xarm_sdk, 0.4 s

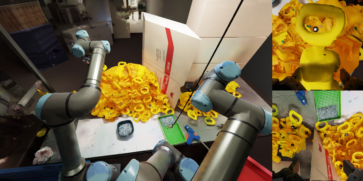R 376 -301 424, 49 -1 -87, 0 100 -1, 88. L 713 352 359, 6 -7 -100, 31 95 -5, 79. Camera -91 29 943, 69 0 -73, -2 -100 -2
right.set_servo_cartesian([376.1, -301.2, 424.2, -179.5, 29.4, -179.8])
right.set_gripper_position(850)
left.set_servo_cartesian([713.2, 352.1, 359.0, -177.2, 4.7, 161.9])
left.set_gripper_position(764)

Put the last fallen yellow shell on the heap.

left.set_servo_cartesian([771.2, 311.9, 334.4, -175.6, 4.3, 152.2])
left.set_gripper_position(379)
